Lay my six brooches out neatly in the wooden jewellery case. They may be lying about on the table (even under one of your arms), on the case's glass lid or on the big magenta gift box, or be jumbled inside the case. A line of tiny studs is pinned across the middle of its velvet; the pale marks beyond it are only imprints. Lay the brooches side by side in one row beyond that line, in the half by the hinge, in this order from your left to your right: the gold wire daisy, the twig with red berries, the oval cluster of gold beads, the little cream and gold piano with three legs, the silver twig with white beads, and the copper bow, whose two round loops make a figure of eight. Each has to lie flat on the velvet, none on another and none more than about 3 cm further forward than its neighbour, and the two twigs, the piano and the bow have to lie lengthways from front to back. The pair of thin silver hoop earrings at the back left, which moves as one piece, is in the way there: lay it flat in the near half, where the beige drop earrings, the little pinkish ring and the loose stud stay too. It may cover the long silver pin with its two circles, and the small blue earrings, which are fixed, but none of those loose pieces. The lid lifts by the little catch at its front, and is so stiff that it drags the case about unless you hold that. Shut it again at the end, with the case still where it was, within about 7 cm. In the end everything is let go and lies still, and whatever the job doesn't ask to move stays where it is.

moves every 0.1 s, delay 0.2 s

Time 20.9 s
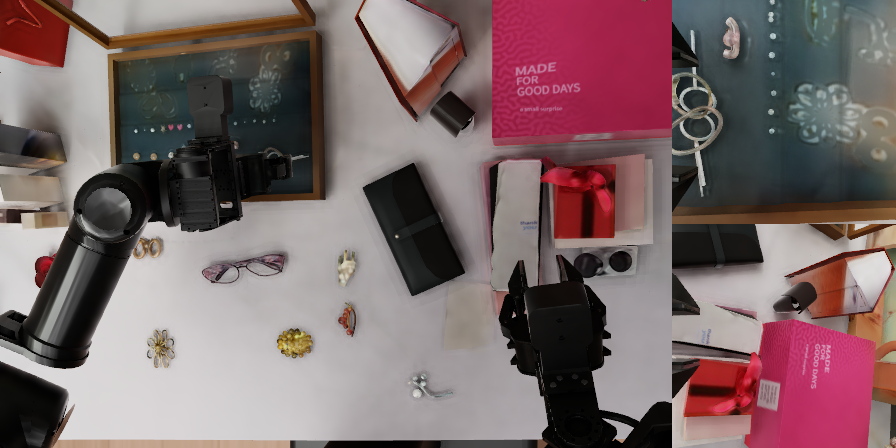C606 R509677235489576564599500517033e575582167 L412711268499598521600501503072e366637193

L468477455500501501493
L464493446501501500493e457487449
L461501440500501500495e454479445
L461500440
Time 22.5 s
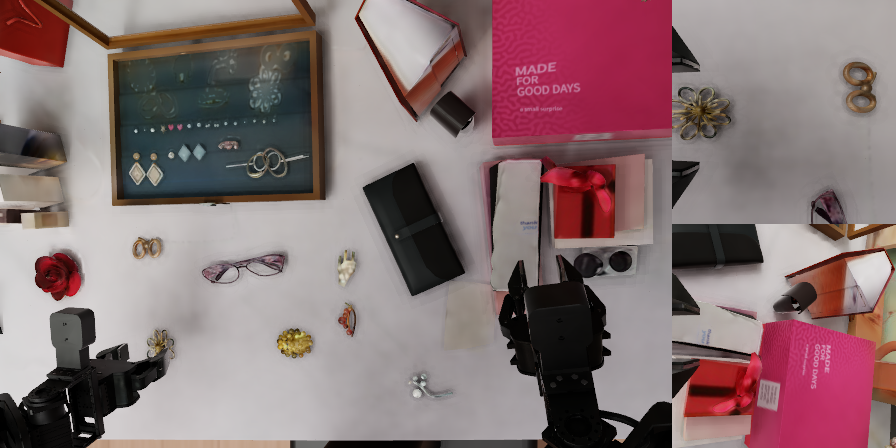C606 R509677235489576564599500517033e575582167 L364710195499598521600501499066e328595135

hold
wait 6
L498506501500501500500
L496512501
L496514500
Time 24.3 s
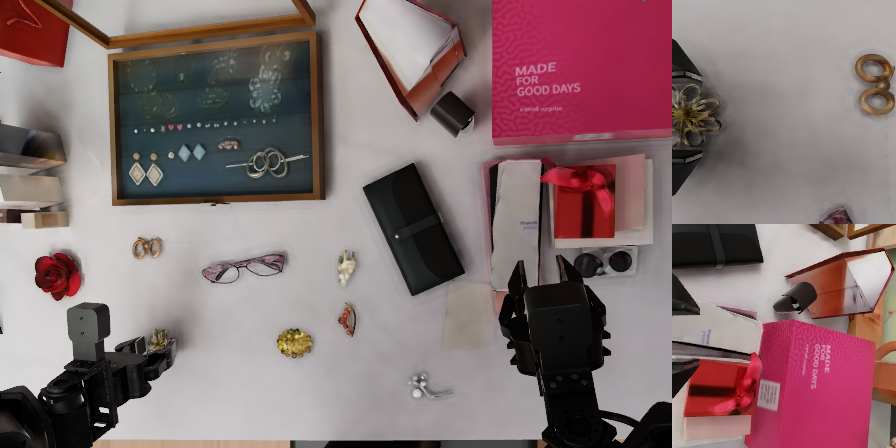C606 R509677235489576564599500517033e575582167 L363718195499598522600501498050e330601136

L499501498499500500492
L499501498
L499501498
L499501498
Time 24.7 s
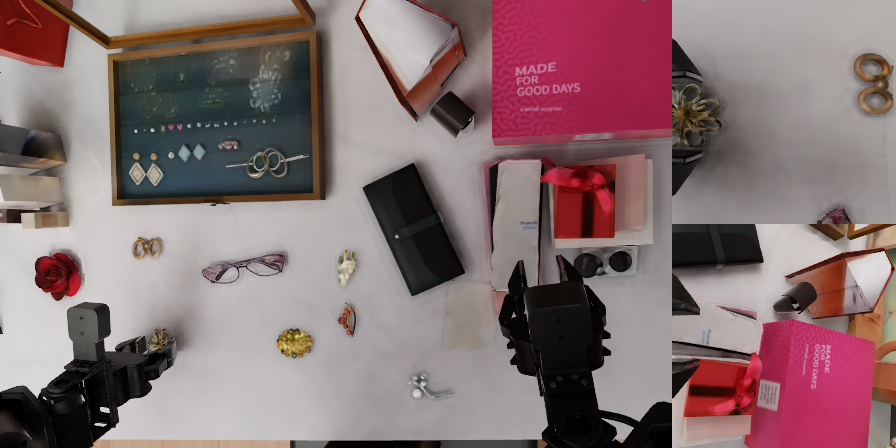C606 R509677235489576564599500517033e575582167 L364718195500597522600501498050e330601136

L499501498
L499501498
L499501498
L499501498
L499501498
L499501498
L499491499
L499480499
L499461515
L498449527
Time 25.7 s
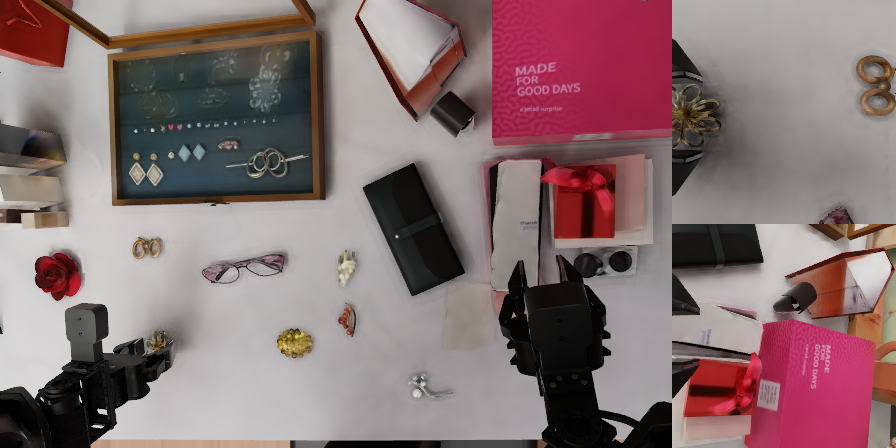C606 R509677235489576564599500517033e575582167 L363716195499598521600501498050e329600137

L496464552
L495484565502500501490
L494494575e497533546
L495497575502499500490
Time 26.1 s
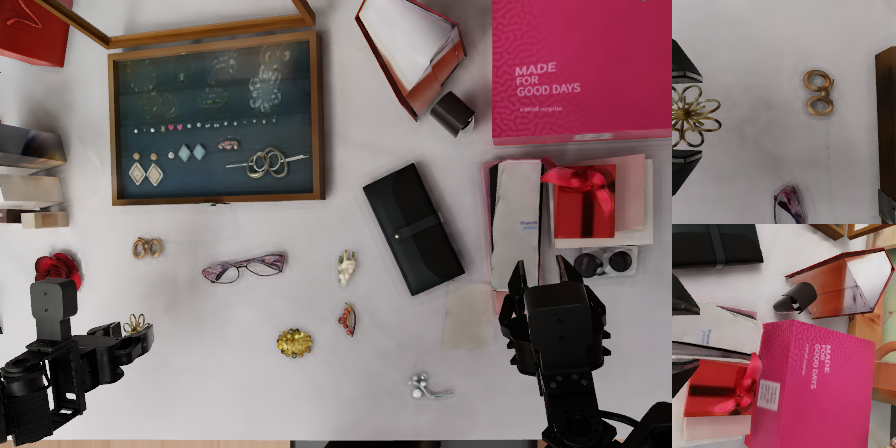C606 R509677235489576564599500517033e575582167 L363701208500598520600500499050e325597143

L496497577
L495497577
L496497576502499500490
L497497575
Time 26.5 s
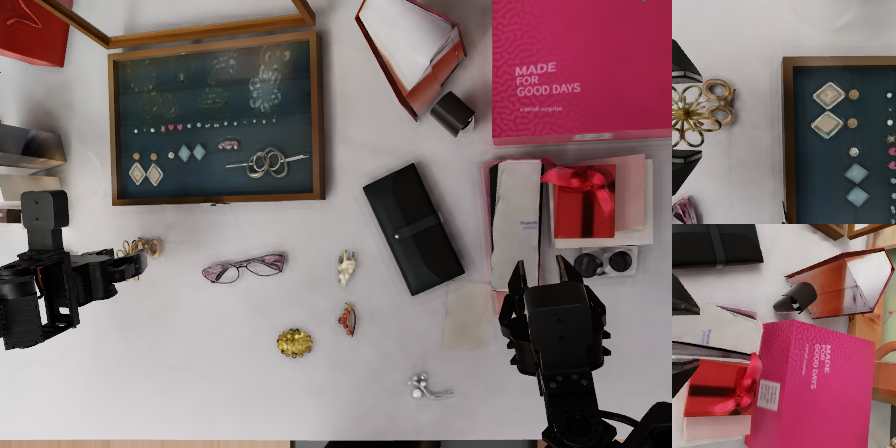C606 R509677235489576564599500517033e575582167 L361701236499598520600501500050e326609164

L497497575501498500490
L497496575
L498496574
L497496574501498500490
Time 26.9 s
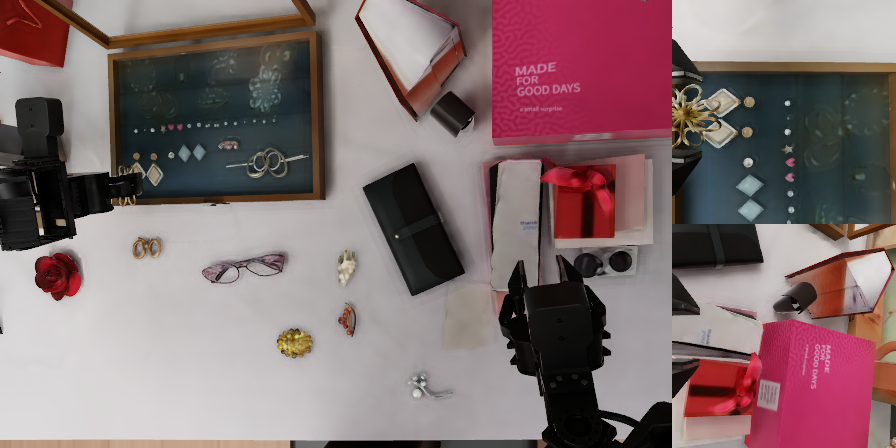C606 R509677235489576564599500517033e575582167 L359701265499598520600501502050e334618187

L498509561
L499521549
L500525524
L500520508
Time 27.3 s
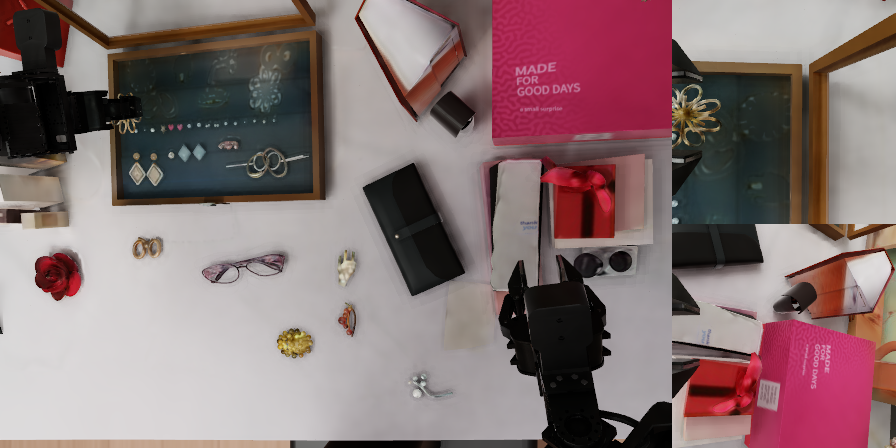C606 R509677235489576564599500517033e575582167 L357705291499598521600500504050e345617210

L498515500
L500510500
L501504502
hold
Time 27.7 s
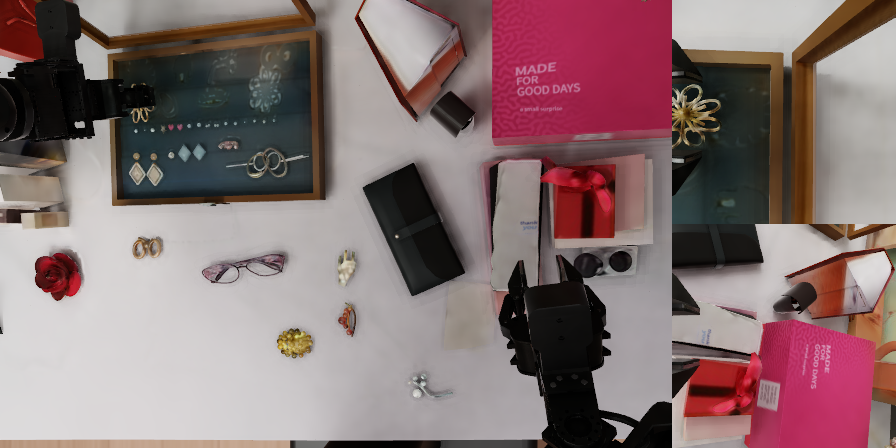C606 R509677235489576564599500517033e575582167 L357713295498598521600501504050e351616217

hold
hold
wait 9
L501501499500500500514
L501501499500500500505
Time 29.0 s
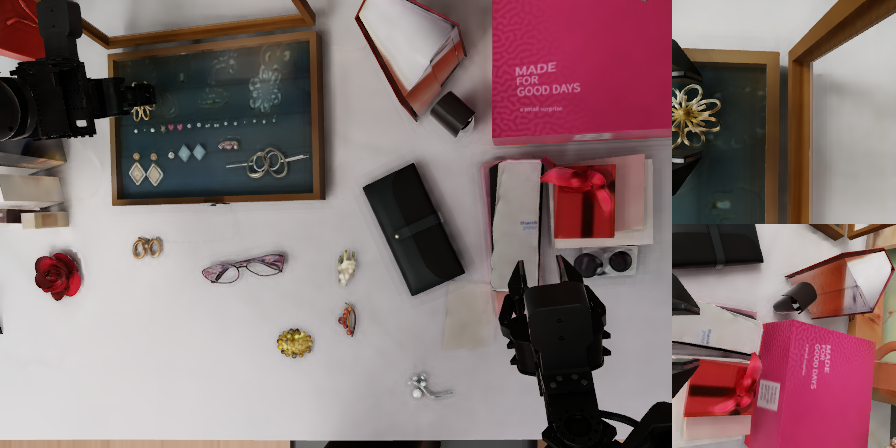C606 R509677235489576564599500517033e575582167 L357713296498598521600501504050e352616218

hold
L499498501
L499487500
L500477499
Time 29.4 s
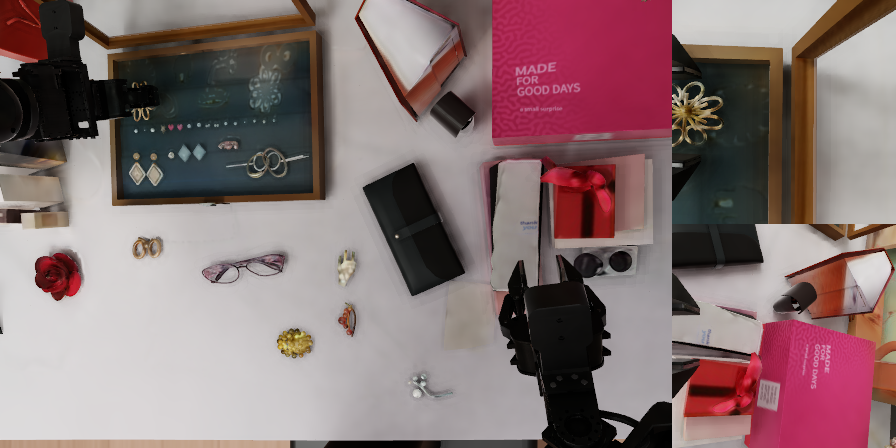C606 R509677235489576564599500517033e575582167 L358714295498598521600501504056e351617217

L514469486501501500500
L530465471501502500500
L541480458500504499485
L545495453500505499485
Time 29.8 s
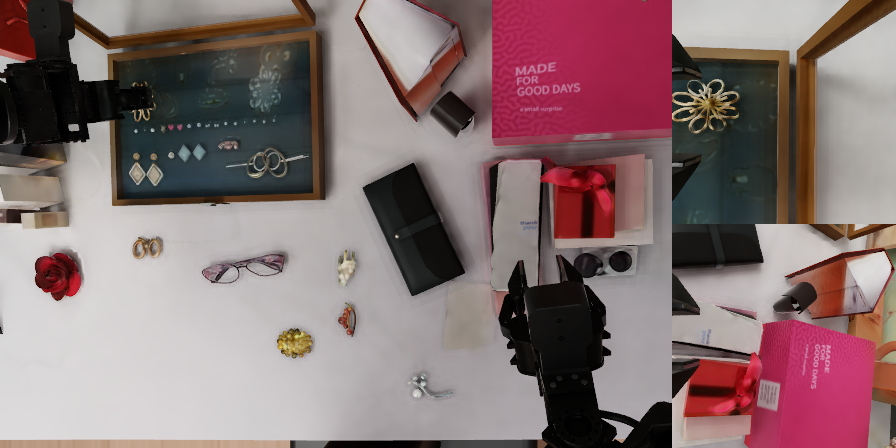C606 R509677235489576564599500517033e575582167 L362703291497598521600502503056e348619212

L550502448500505499490
L551502448500505499500
L550501448500505499500e504514464
L550501449500505499500e506512466
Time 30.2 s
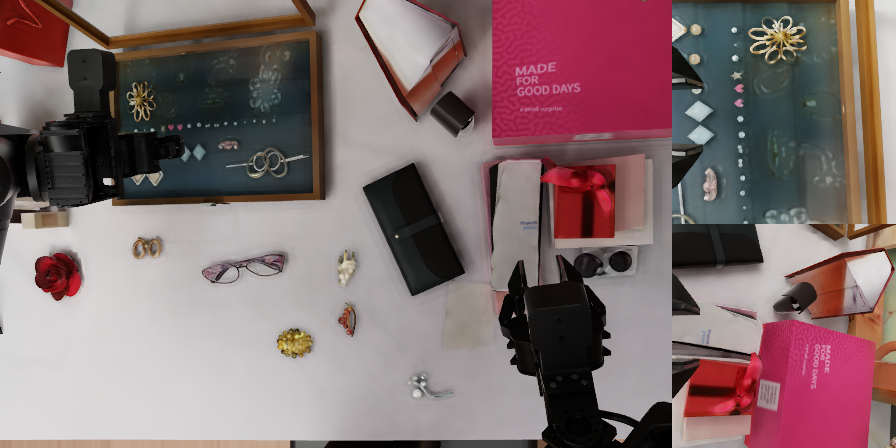C606 R509677235489576564599500517033e575582167 L381700272499598522600502497041e348628195

L550501447500506499500
L553501447499505499500
L551501447499505499500
L552500448500506499500
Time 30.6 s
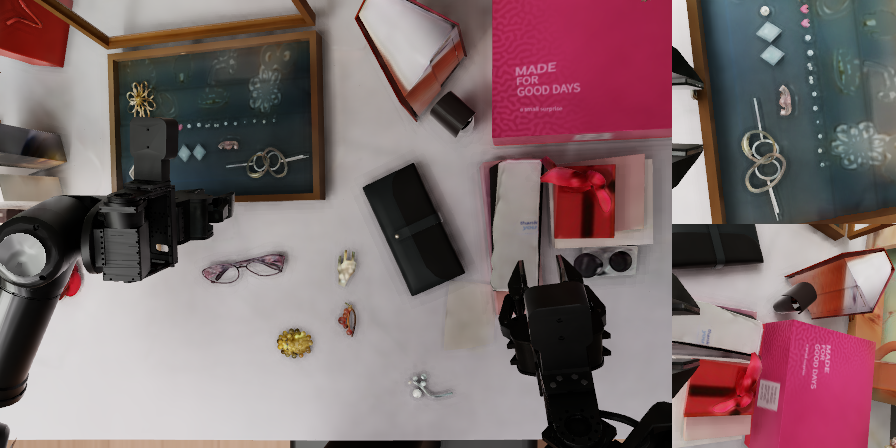C606 R509677235489576564599500517033e575582167 L401700252500598522600502490041e352633181

L551500448500505499500
L553499447499505499500
L551500447499505499500
L552500447499505499500
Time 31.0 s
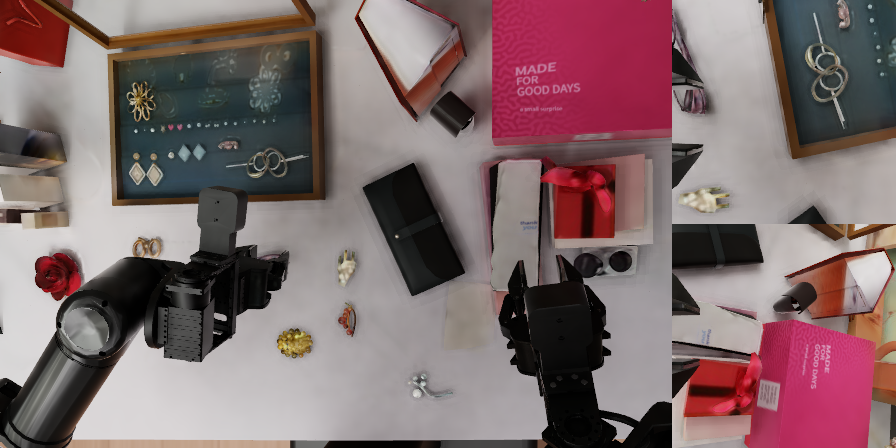C606 R509677235489576564599500517033e575582167 L422700231502598522599502483041e360638169

L542512456499504499500
L534523465499503499500
L516525481
L507520491
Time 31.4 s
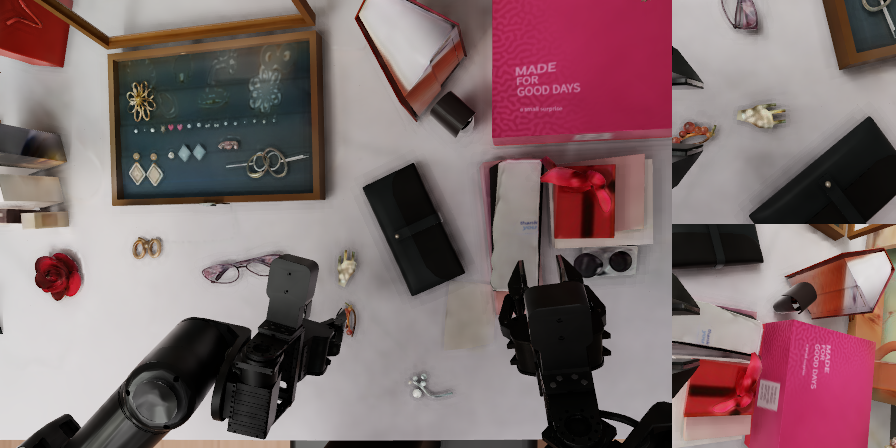C606 R509677235489576564599500517033e575582167 L440704213504597522597501478041e369640160

L499511500
L499503500
hold
hold
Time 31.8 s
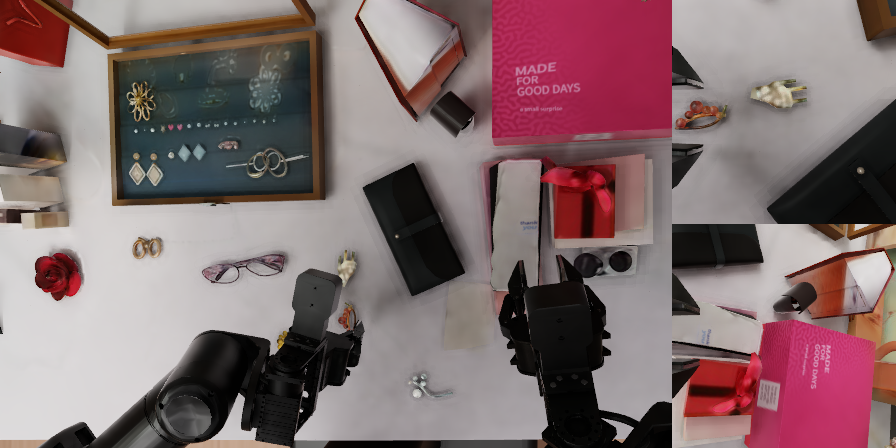C606 R509677235489576564599500517033e575582167 L443710209504598521597501477041e371640159

L499506501
L499513500
L498514498
L499513498
L499510499
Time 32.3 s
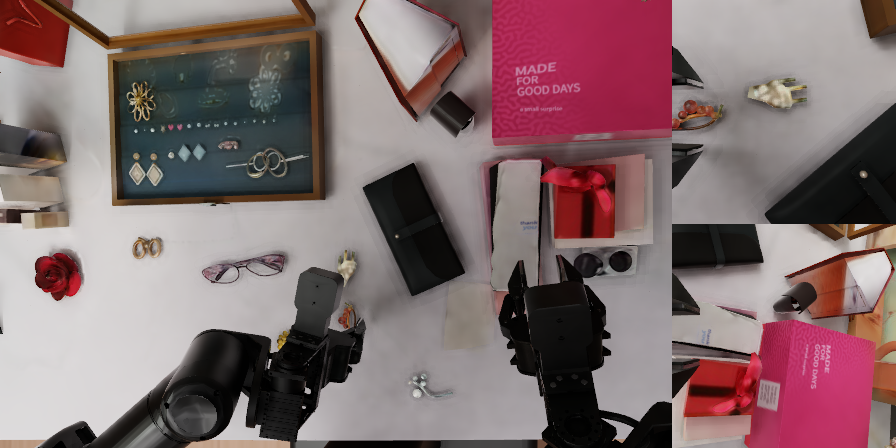C606 R509677235489576564599500517033e575582167 L443713209504598521597501477041e371640160

L499508500
L500504500500500500476
L500501500500500500476
L500500500500500500484
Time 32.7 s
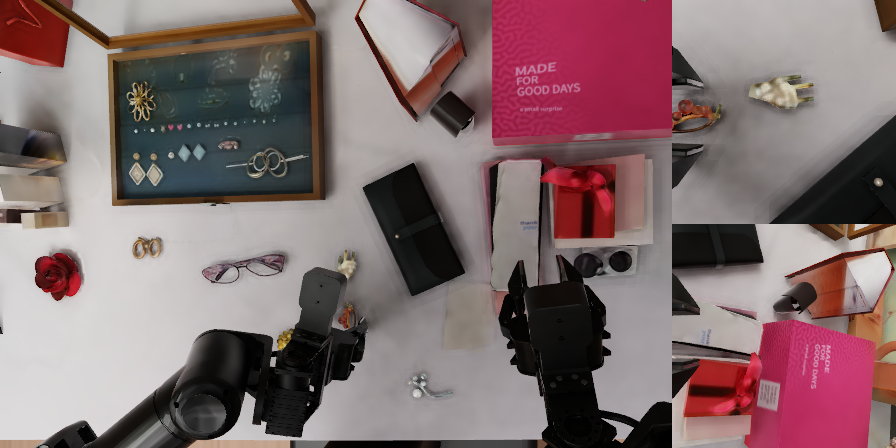C606 R509677235489576564599500517033e575582167 L443717209504598521597501477037e371640160

L500500500500500500492
L500500500500500500492
L500500500500500500492
L499490500
L499480501
L492464511
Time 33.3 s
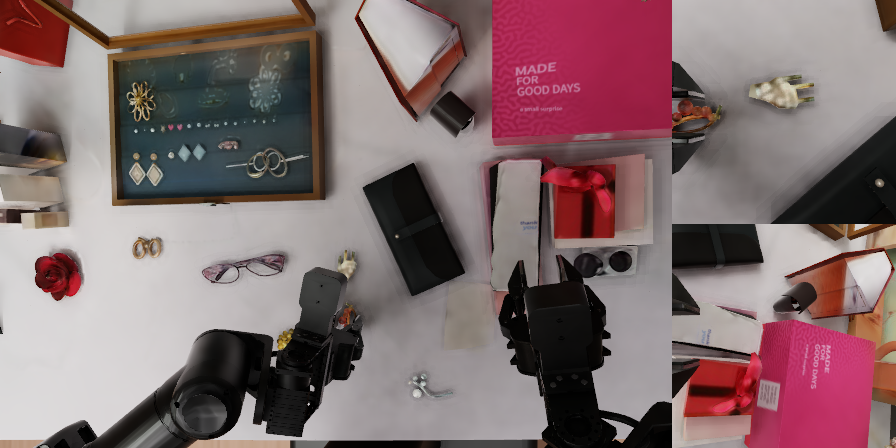C606 R509677235489576564599500517033e575582167 L443717209504598521597501477025e371640160

L484452520501499499490
L470467539502496499490
L460486550501495500490
L452496556501495502490e486498525
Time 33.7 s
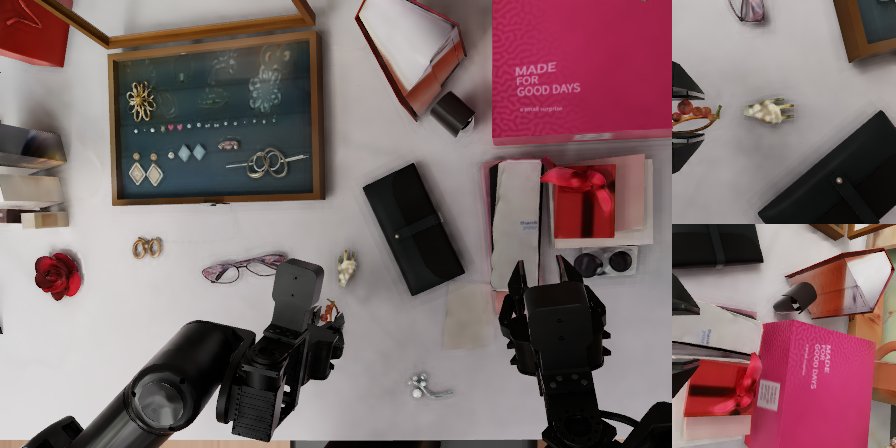C606 R509677235489576564599500517033e575582167 L438702214505598520597500478025e368640161

L453499556501495501490e487497526
L454500554501494501490
L454499555501494501490
L455499554501495500490
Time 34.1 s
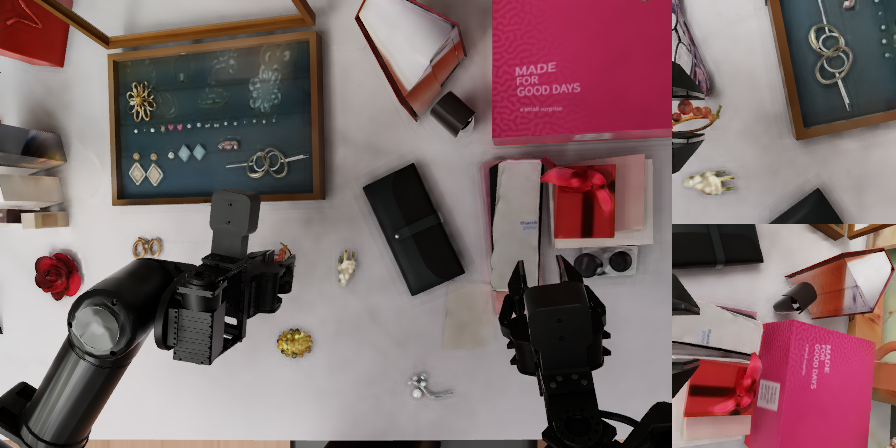C606 R509677235489576564599500517033e575582167 L421701235503598521599500484025e362639171

L454498555501494501490
L454498554500494501490
L455498554500495500490
L454498554501495501490
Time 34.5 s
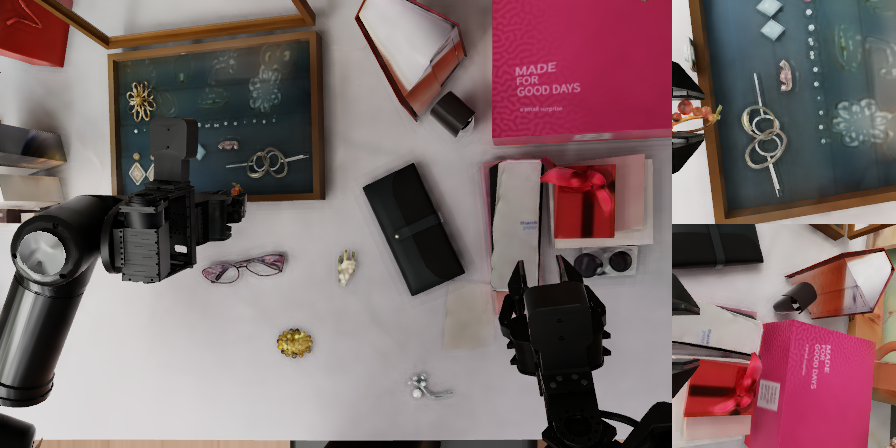C606 R509677235489576564599500517033e575582167 L403701256501598521600500492025e356635185

L454498554501494501490
L455498553500495501490
L455499552500495501490e493473544
L464510543500496501490e497475537
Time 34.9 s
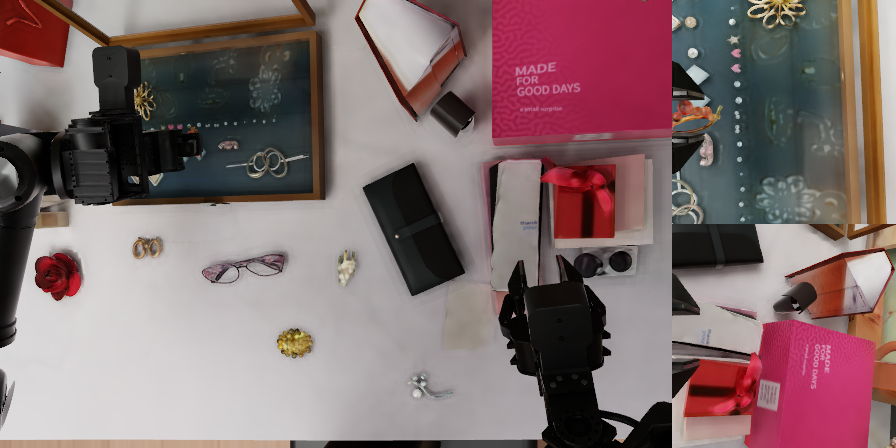C606 R509677235489576564599500517033e575582167 L385701278500598521600500499025e353629200

L469522534
L485524515
L497520504
L503516499
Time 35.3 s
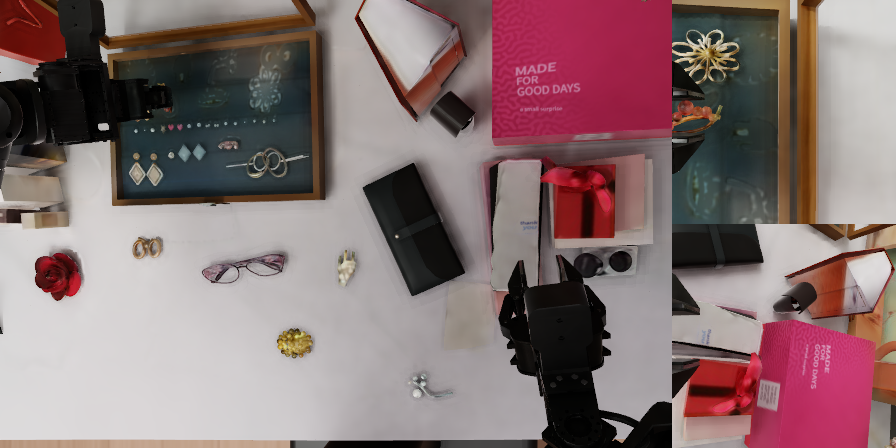C606 R509677235489576564599500517033e575582167 L371707294498598522600501503025e353620214

L502510499
L501504501
hold
hold
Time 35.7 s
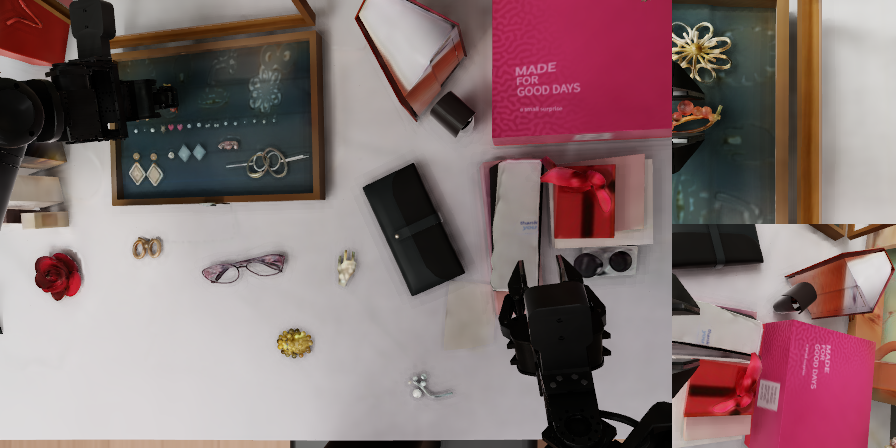C606 R509677235489576564599500517033e575582167 L370712294498598521600501503025e355620216

hold
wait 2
L501500499500500500514
L501500499500500500505
hold
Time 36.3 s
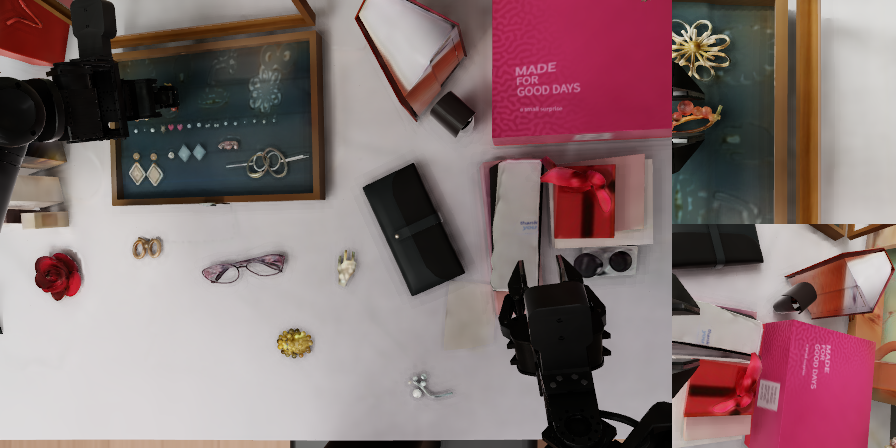C606 R509677235489576564599500517033e575582167 L371712295498598521600501503026e355620216

hold
L501488499
L501477498
L509471480501507500500
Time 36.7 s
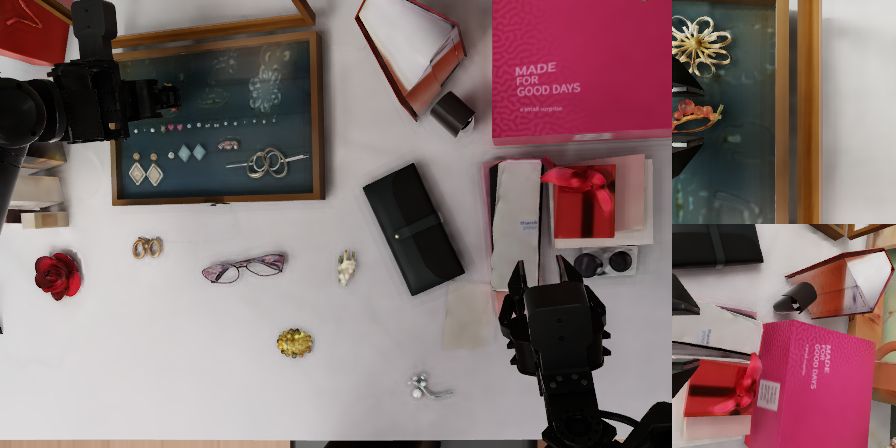C606 R509677235489576564599500517033e575582167 L371712294498598521600501503030e354620215

L519469461501514500500
L527484445500522500531
L531496439500528500531
L533502434499531501521
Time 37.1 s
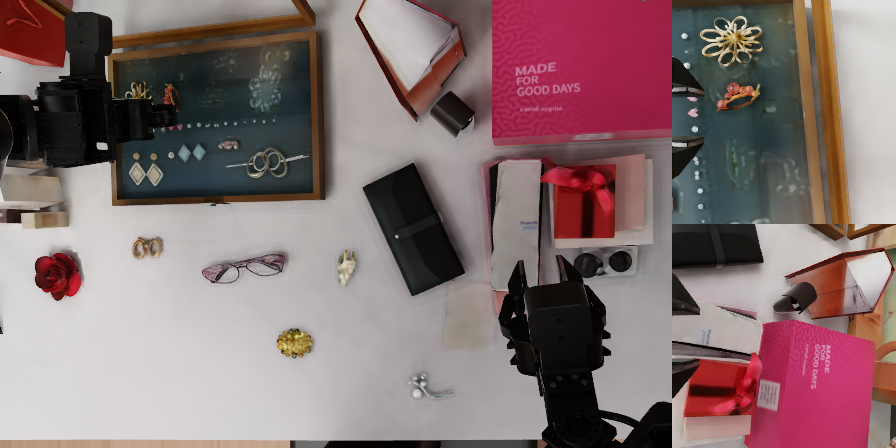C606 R509677235489576564599500517033e575582167 L377700284502598522599501489035e347622207

L533502434499531501506
L533502434499531500500e477485485
L533502433499531500500e480485490
L532501434500531501500
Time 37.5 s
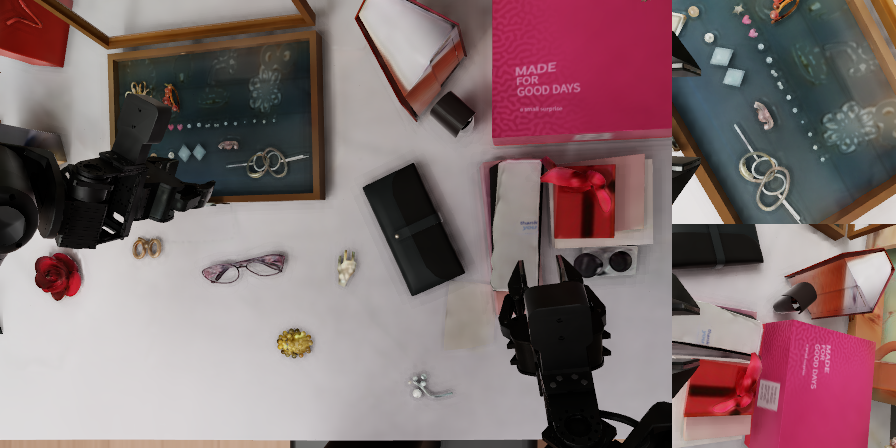C606 R509677235489576564599500517033e575582167 L391700258511598519586501449060e338620196

L535500435500531500500
L534500433499531500500
L533500433499531500500
L533500434499531500500
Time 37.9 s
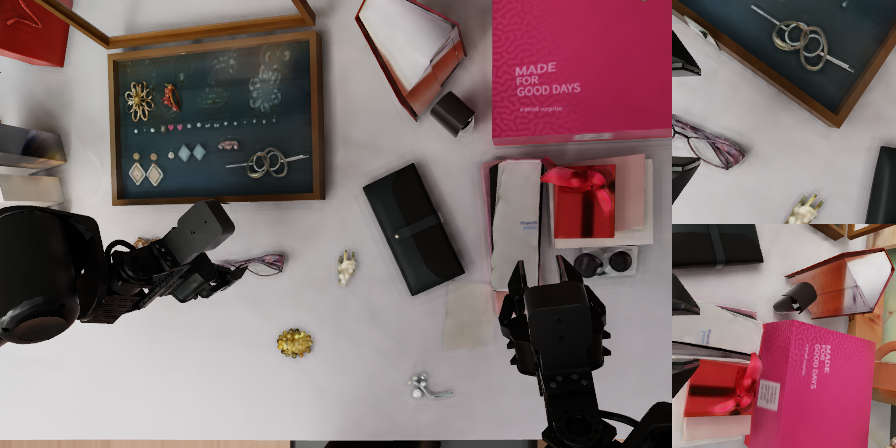C606 R509677235489576564599500517033e575582167 L405700232518597514555502417060e334617194

L534501433499530500500
L528513446499521500500
L521526458499513500500
L509527478499506501500e512507508
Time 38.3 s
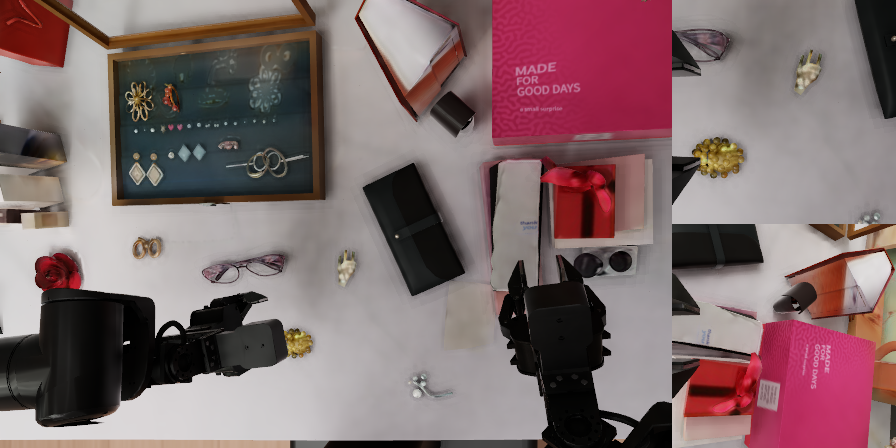C606 R509677235489576564599500517033e575582167 L418702207521598506517502401060e337619196

L501522489e506501508
L497512502
L498504500
hold
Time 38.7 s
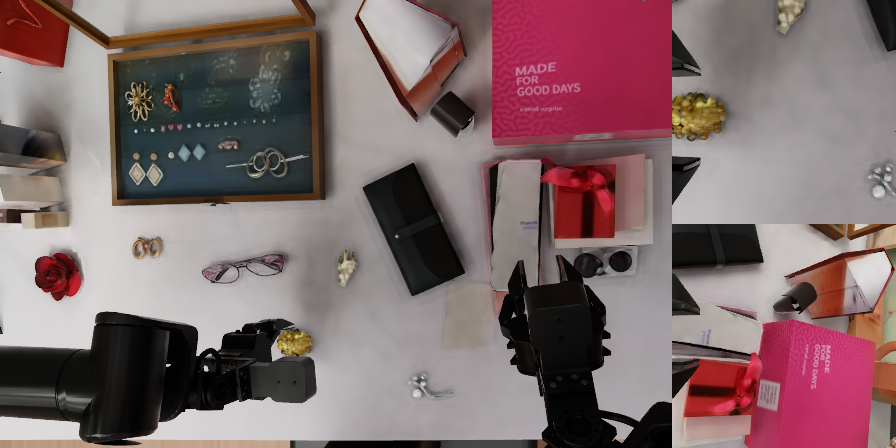C606 R509677235489576564599500517033e575582167 L422710199522598503509501400060e342622199

hold
L500506500
L501513500
L500514499
L499513499
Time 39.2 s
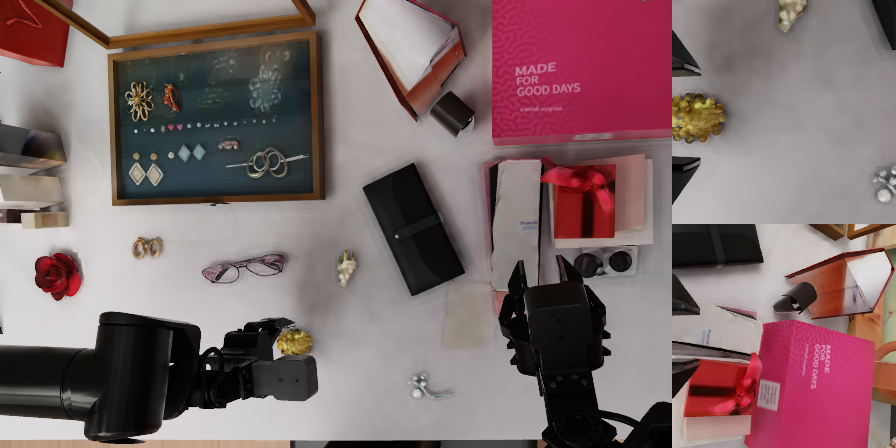C606 R509677235489576564599500517033e575582167 L423713199522598503509501400060e342622199

L499510499
L499508499
L500504499500500500476
L500501499500500500476
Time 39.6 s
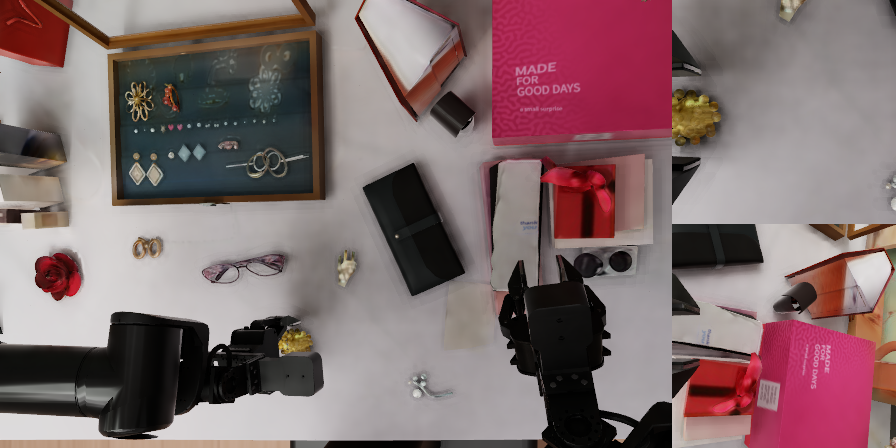C606 R509677235489576564599500517033e575582167 L422717199521598503509501400060e343623199

L500500499500500500484
L500500499500500500492
L500500499500500500492
L500500499500500500492
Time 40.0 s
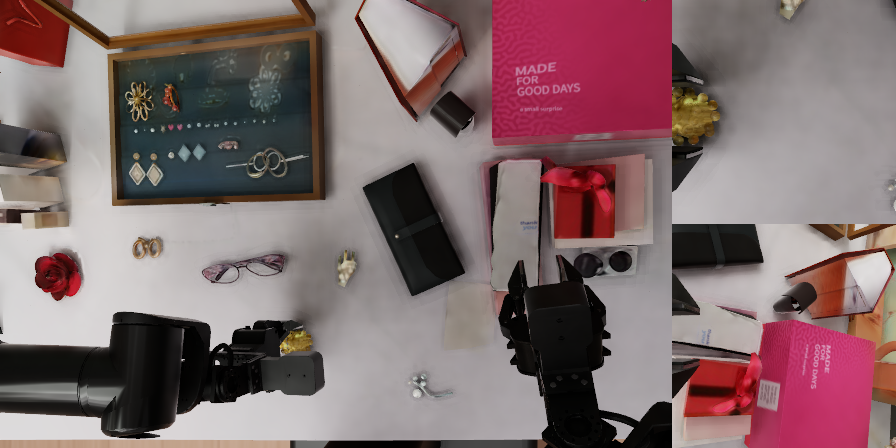C606 R509677235489576564599500517033e575582167 L423718199521598503509501400045e343623199

L500489500
L499478501
L494462516500496500490
L489450529500493500490
L484465553502482499490
L478485566502473499490
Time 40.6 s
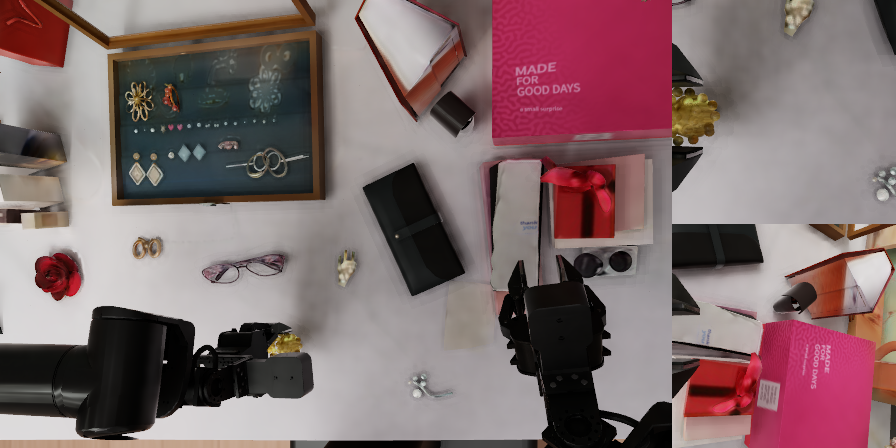C606 R509677235489576564599500517033e575582167 L421707201520598502512499401045e341621199

L471497570501469501490
L471499570501468501490
L472500569501468500490e501499504
L472500569501468500490e504499509
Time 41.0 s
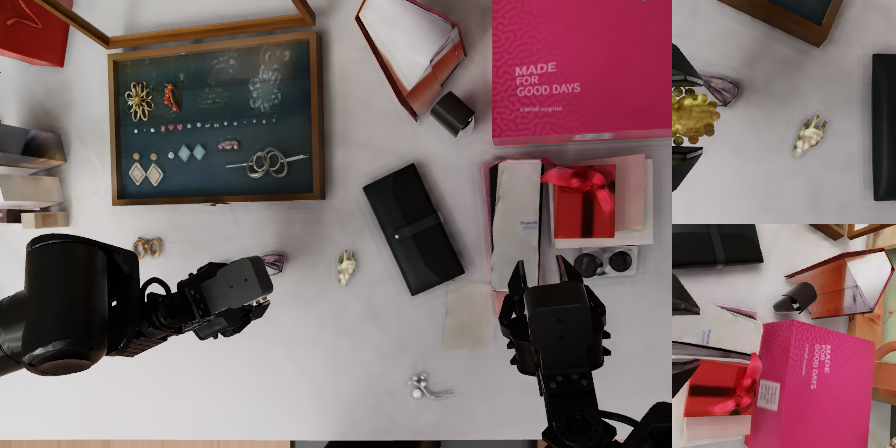C606 R509677235489576564599500517033e575582167 L412700226519598510547500412045e337618197

L471500570501468501490
L473499570501468500490
L472499569501468500490
L472498569501468500490
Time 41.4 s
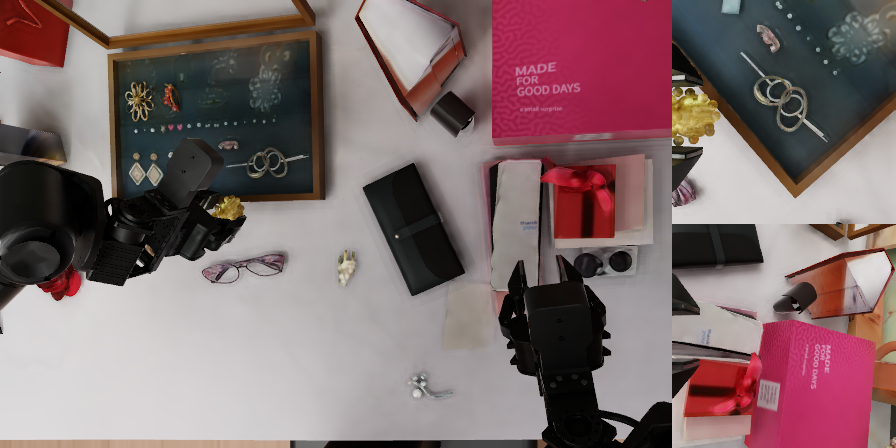C606 R509677235489576564599500517033e575582167 L401701253512598517582501442045e340619200

L473499568500469500490
L473499567500469500490
L477509558501476499490
L481521548501484499490
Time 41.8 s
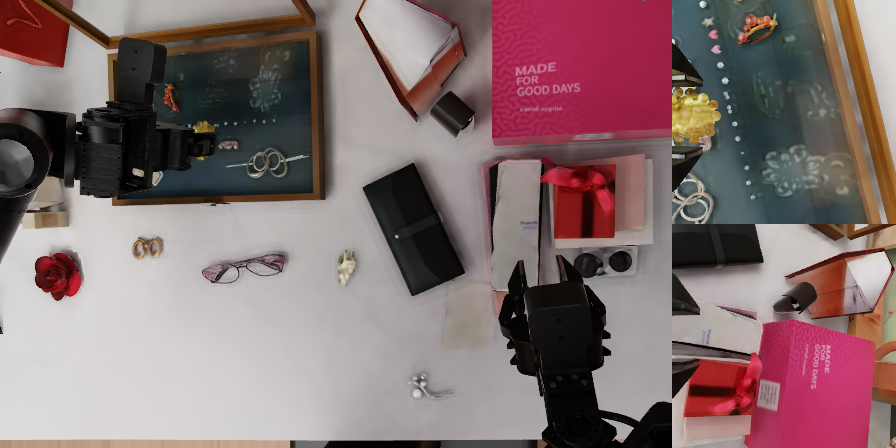C606 R509677235489576564599500517033e575582167 L390701280502598521599502484045e349622208

L489524525499493500490
L497522508
L499516501
L500510500
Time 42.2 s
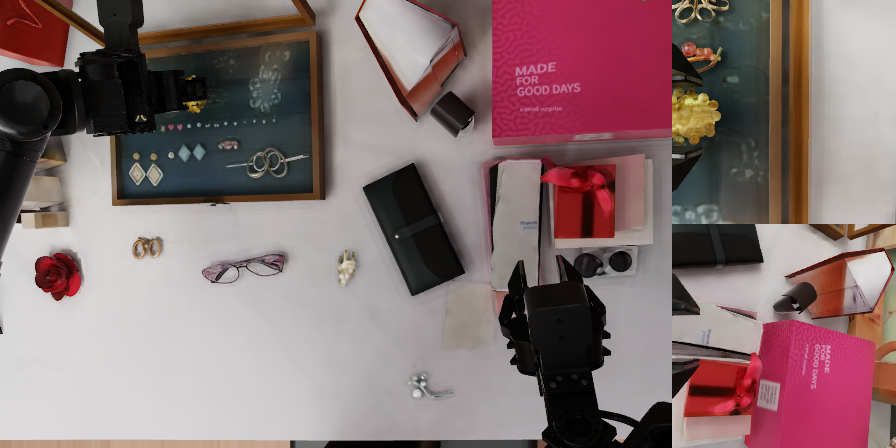C606 R509677235489576564599500517033e575582167 L384709296499598522600500503045e358620219

L500503501
hold
hold
hold
